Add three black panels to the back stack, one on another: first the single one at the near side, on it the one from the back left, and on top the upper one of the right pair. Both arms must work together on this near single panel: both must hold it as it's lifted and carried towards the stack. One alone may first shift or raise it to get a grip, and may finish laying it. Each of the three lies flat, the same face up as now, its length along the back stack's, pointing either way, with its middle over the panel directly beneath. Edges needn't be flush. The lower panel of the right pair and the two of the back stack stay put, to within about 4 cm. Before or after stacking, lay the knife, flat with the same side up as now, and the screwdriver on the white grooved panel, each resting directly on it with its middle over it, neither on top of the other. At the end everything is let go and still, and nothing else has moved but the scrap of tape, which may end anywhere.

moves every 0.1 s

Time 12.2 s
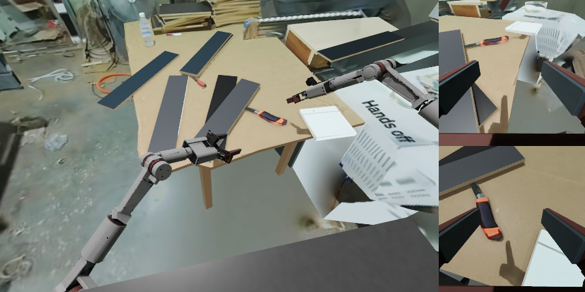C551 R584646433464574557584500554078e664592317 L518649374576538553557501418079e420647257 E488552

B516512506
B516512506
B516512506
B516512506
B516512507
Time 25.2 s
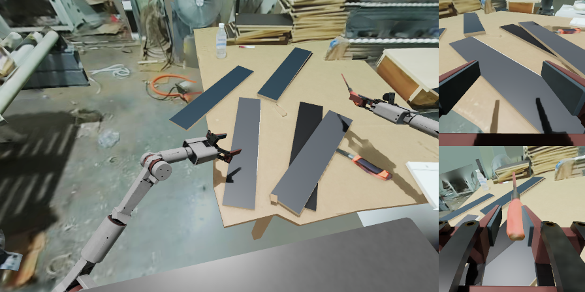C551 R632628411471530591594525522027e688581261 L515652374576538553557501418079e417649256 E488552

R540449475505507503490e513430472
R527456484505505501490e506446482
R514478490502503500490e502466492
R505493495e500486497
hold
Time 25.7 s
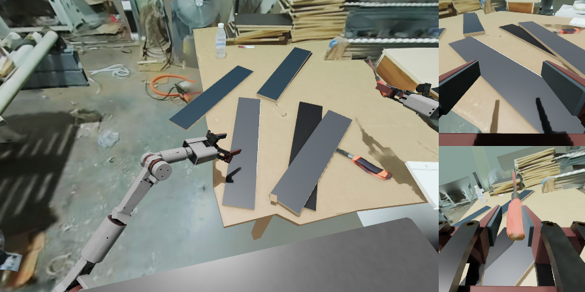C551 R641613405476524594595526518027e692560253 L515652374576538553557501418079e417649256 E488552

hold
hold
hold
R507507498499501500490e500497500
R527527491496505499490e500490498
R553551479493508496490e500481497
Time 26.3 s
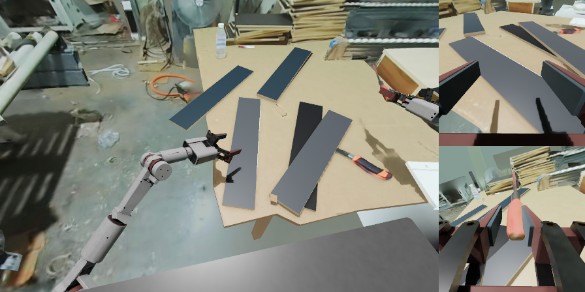C551 R649620402480527594596526513027e692557253 L515652374576538553557501418079e417649256 E488552

R574569463491510494490e500472497
R587574447490511492490e498465501
R593571431488509490490e497461505
R591559419487506488490e495459510
R583542416488502488490e493461515
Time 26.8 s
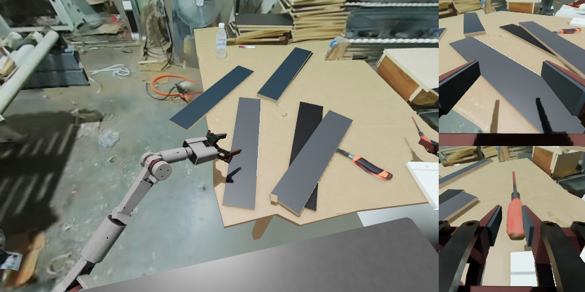C551 R694653370500545589599511494027e690540255 L515652374576538553557501418079e417649256 E488552

R570527420488499490490e492466518
R555515431489498492490e492472519
R540506447491497495490e494479517
R523502467494498497490e496488510
R509500487497499498490e498494504
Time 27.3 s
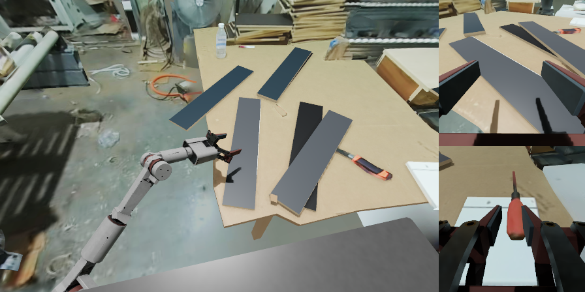C551 R716658342503557582600500497027e687529262 L515652374576538553557501418079e417649256 E488552

R501500497
hold
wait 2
R501505500
R501511499500501500490
R500514498
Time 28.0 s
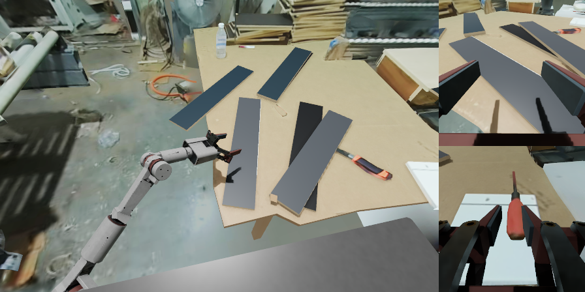C551 R716661342503558581600499497027e688531261 L515652374576538553557501418079e417649256 E488552

R500514498500502500490
R500512499
R499511500
R500511500
R499508500
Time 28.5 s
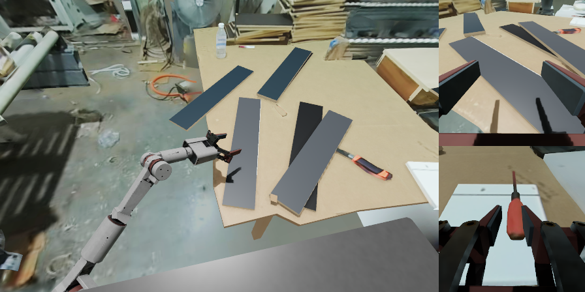C551 R716667341505558581600499495027e689536259 L515652374576538553557501418079e417649256 E488552

R499505500
R500503500500500500519
R500501500500500500519
R500500500500500500517
R500499500500500500505
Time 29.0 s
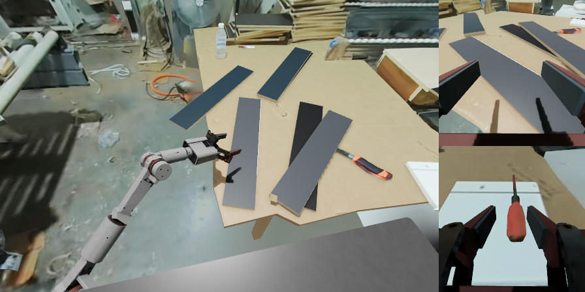C551 R716669341505558581600499495044e690538258 L515652374576538553557501418079e417649256 E488552

hold
hold
hold
R500494500
R500488500
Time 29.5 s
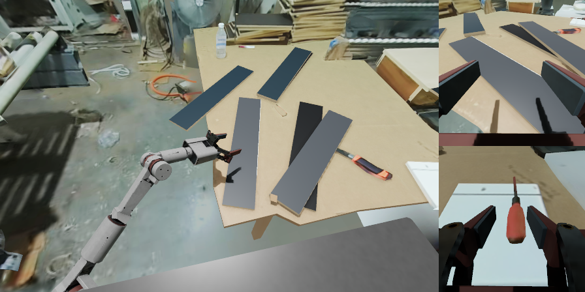C551 R716667342504558582600499495044e690537259 L515652374576538553557501418079e417649256 E488552

R500485500
R500485500
R501490500
R501490500500500500524
R500487499500500501524e495488513
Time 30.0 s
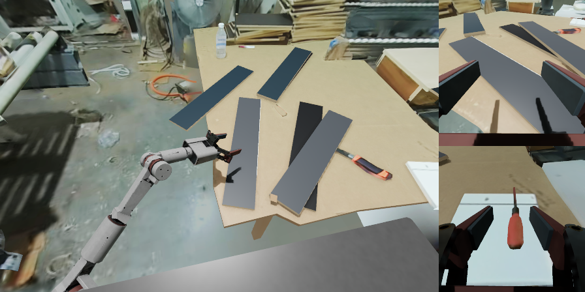C551 R716660342504557582600500495058e688531261 L515652374576538553557501418079e417649256 E488552

R500485500500500500517e494485515
R500491499
R500496499
hold
hold
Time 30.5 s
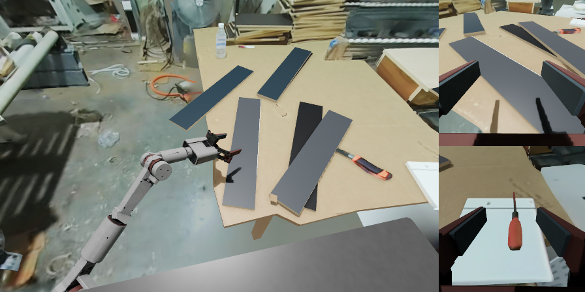C551 R716657342504557582600500495067e686527266 L515652374576538553557501418079e417649256 E488552

hold
R498498503500498500500e499499502
R489494509500494498500e497496509
R478489518501488496500e494492518
R465487524500482496500e491490528
R453491527499478496500e489491535
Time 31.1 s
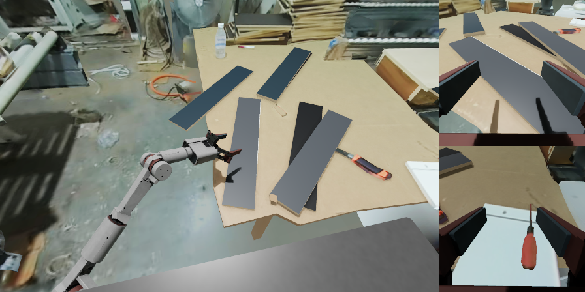C551 R704653350489557581599495516067e683524274 L515652374576538553557501418079e417649256 E488552

R441496527499475496500e486495542
R432503523499473498500e485500546
R426511516498473500500e484507546
R426517507498474502500e484512544
R430519500497477503500e485516540
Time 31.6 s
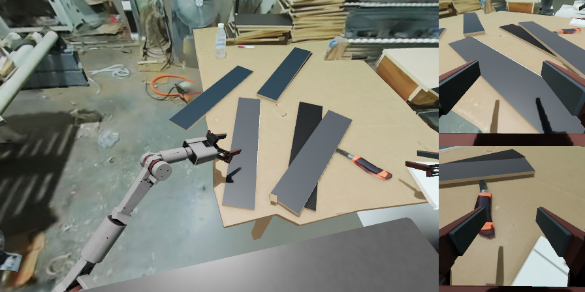C551 R667657359453558566579495561067e676526296 L515652374576538553557501418079e417649256 E488552

R440520495497481503500e487516533
R453515494498485504500e490515525
R473510494498491503500e494511515
R490504497499497501500e498504505
R498501499
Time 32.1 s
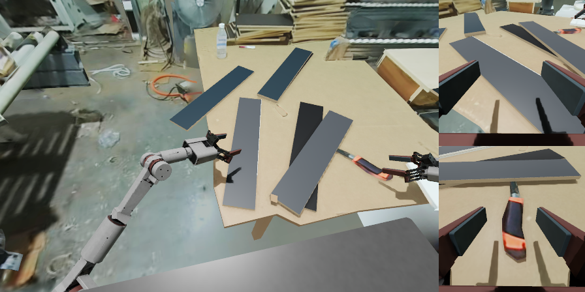C551 R650662357439557555567500574067e672532306 L515652374576538553557501418079e417649256 E488552

hold
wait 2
R500502503500497500506
R501505505500494500506
R499509505500496500505
R496512504
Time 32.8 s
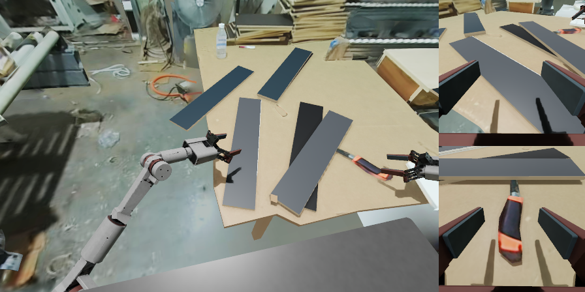C551 R650665359436557552563500578072e672536308 L515652374576538553557501418079e417649256 E488552

R495513503
R496513503
R496513503
R495513503
R497513502
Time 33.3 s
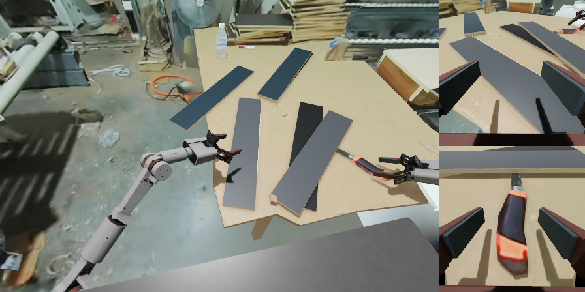C551 R647672360436557551563500578072e671542311 L515652374576538553557501418079e417649256 E488552

R499514500
R500509499
R500505499
R500504500
R500503500500500500460
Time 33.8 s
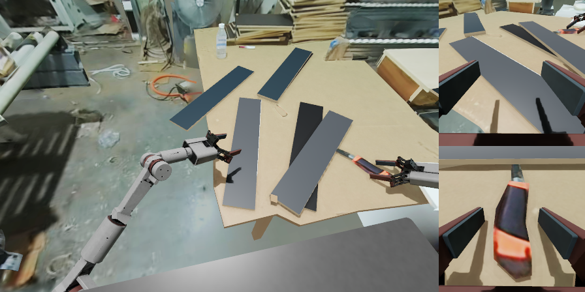C551 R648676360436557551563500578068e671546312 L515652374576538553557501418079e417649256 E488552

R500501500500500500460
R500500500500500500460
R500499500500501500460
R500499500500500500460
R500500500500500500460
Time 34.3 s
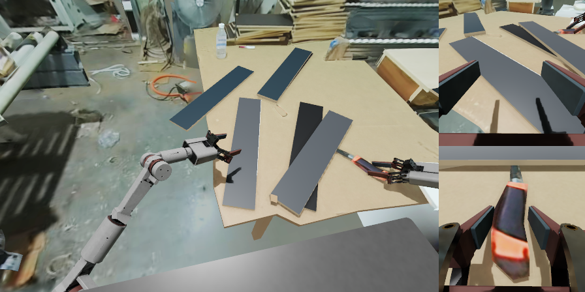C551 R647676361436557552563500578047e671546312 L515652374576538553557501418079e417649256 E488552

R505500496
R509499492
R512499491
R512499491
R512500491
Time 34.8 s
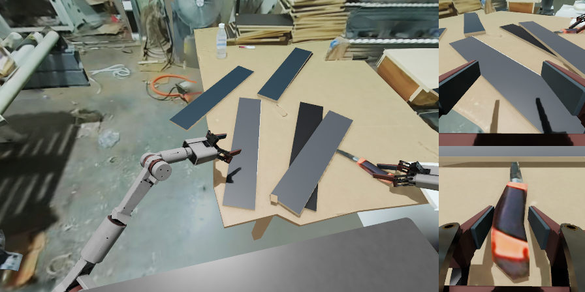C551 R652676357436557552563500578047e672547311 L515652374576538553557501418079e417649256 E488552

R512500491
R512500491
R512499491
R507499494
R504499497
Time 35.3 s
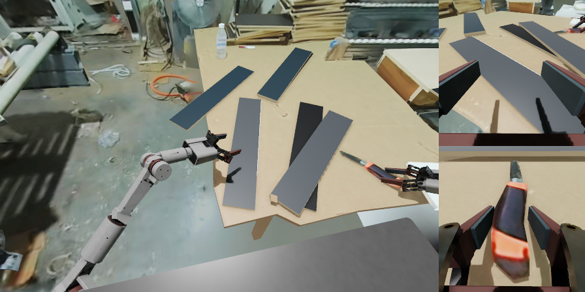C551 R657676353436557552563500578047e674548309 L515652374576538553557501418079e417649256 E488552

R504498498
R503496498
R502495499
R500490500
R499486501
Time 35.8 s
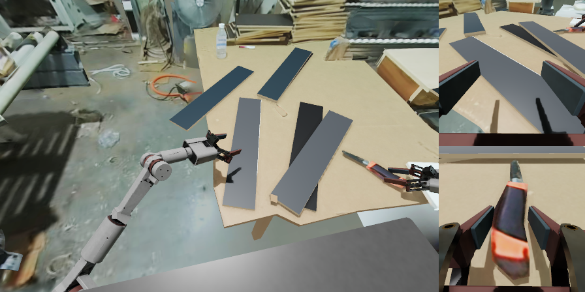C551 R658673353436558552563500578047e674545307 L515652374576538553557501418079e417649256 E488552

R499484502
R499485502
R499488502
R499487502
R498485502
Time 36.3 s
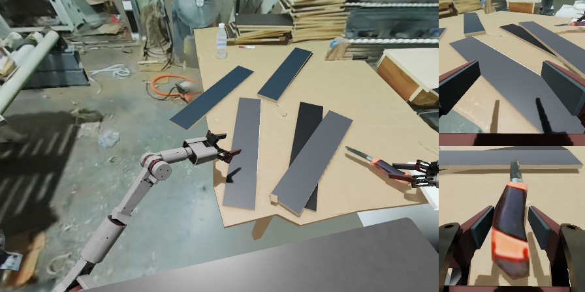C551 R658666353437558552563500577047e674539306 L515652374576538553557501418079e417649256 E488552

R498484502
R499485502
R499488502
R499493501
R500498501
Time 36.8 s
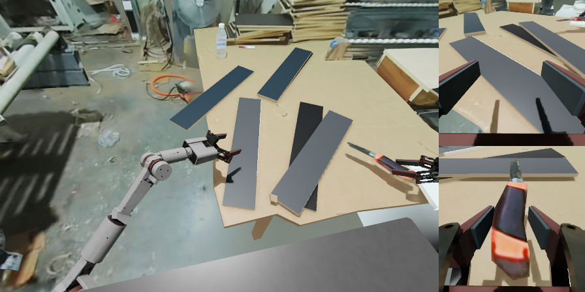C551 R657661353436558552563500578047e674533305 L515652374576538553557501418079e417649256 E488552

R500499500
hold
R502498501501502500490e501498498
R509496504501507500490e502496494
R518492505502514501490e505492489
R528490504503521501490e507490484
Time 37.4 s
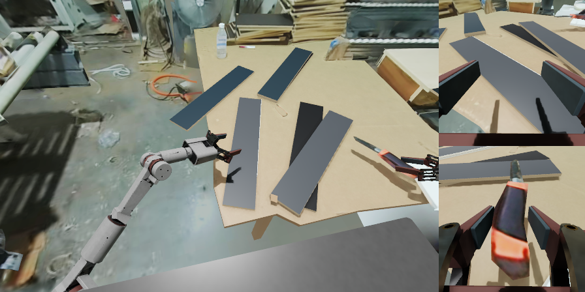C551 R662659355445556562574499567047e675531302 L515652374576538553557501418079e417649256 E488552

R538491499502526500490e508489480
R545492493501529501490e509489477
R550495486501530501490e510491475
R551500478499529500490e510494475
R548504471498528501490e509495477
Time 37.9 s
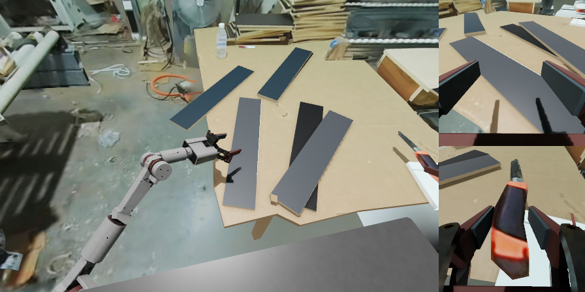C551 R688657349485555582598499519047e679527291 L515652374576538553557501418079e417649256 E488552

R540506470498524501490e508497480
R530507473497518501490e505498485
R517504483498511501490e503498491
R506501493500504500490e501499496
hold
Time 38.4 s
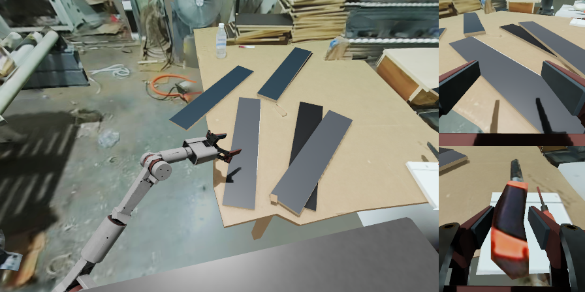C551 R698659339503557582600500496047e682526284 L515652374576538553557501418079e417649256 E488552

hold
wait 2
R500505501
R499511502
R499514501
R499514501
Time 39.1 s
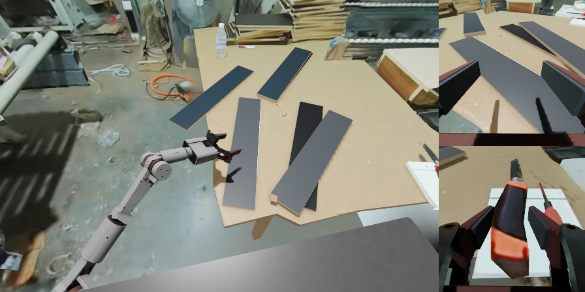C551 R698664340503558582600500496047e684530280 L515652374576538553557501418079e417649256 E488552

R499513502
R500507501
R500507500
R500510500
R500508500
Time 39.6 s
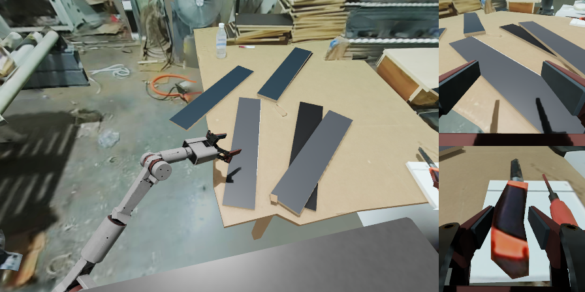C551 R698669340503558582600500496047e687534274 L515652374576538553557501418079e417649256 E488552

R500505500
R500502500500500500518
R500500500500500500518
R500499501500500500516
R500500500500500500505
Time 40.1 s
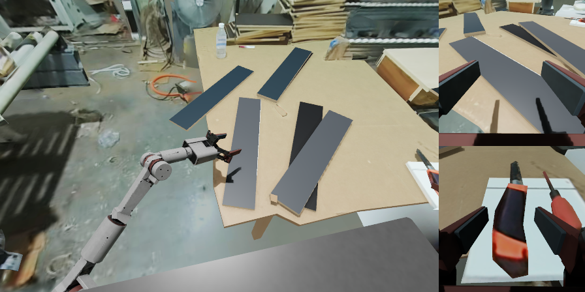C551 R698670340503558582600500496063e687535273 L515652374576538553557501418079e417649256 E488552

hold
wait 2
R500493500
R500487500
R500486500
R500487500
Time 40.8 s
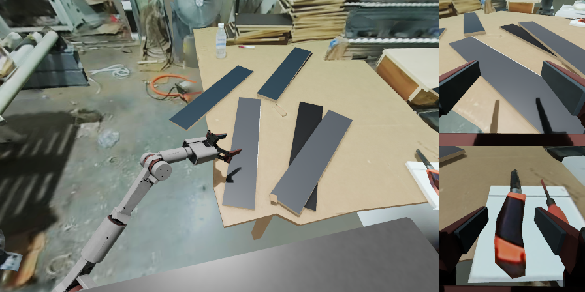C551 R698665340503557582600500496063e685532278 L515652374576538553557501418079e417649256 E488552

R500491500
R500491500499500500494
R500488500500500500494
R499486500500500500495
R500486500
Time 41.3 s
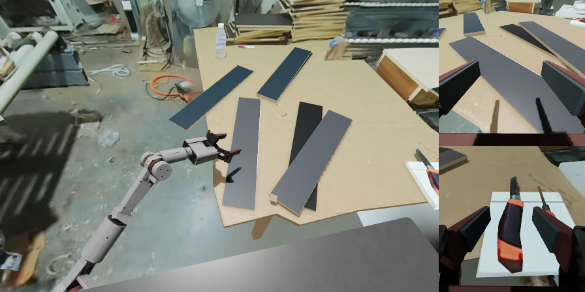C551 R698660340503557582600500496058e682527284 L515652374576538553557501418079e417649256 E488552

R500485500
R500486500
R500487500500499500492
R500486500500499500492
R500486500500500500494
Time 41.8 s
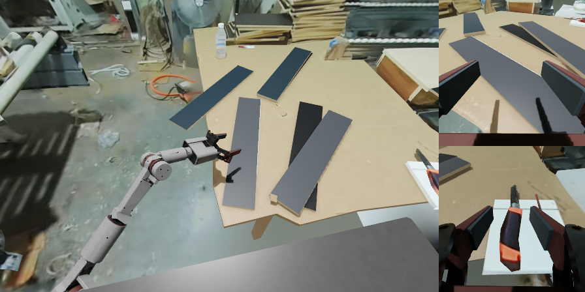C551 R698653340503557582600500497051e677522290 L515652374576538553557501418079e417649256 E488552

R500486500
R500485500
R500486500
R500493500
hold
